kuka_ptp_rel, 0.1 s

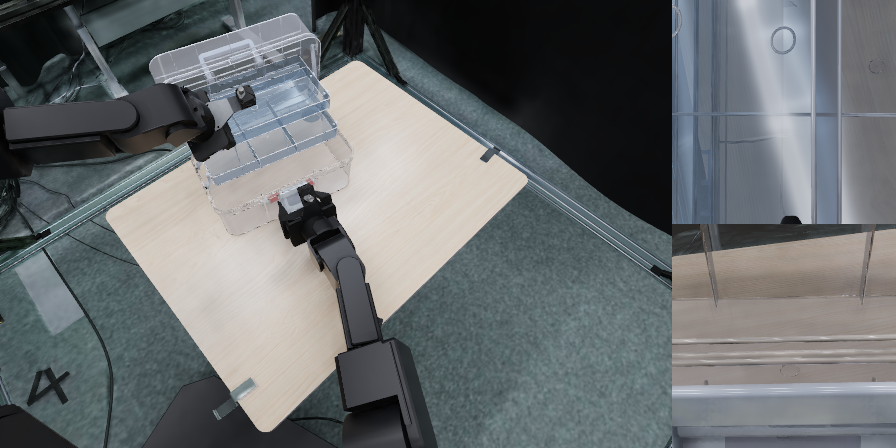R joints -37 0 46 -57 -24 19 9, 552 141 64, 55 80 -23, 82 -57 0, 67. L joints 80 -51 -90 98 60 15 -64, 540 270 205, 55 7 -83, -51 -76 -40, 0. Camera 182 -137 744, 45 22 -86, 45 -89 0

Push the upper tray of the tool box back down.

R: GRIP(55.6)
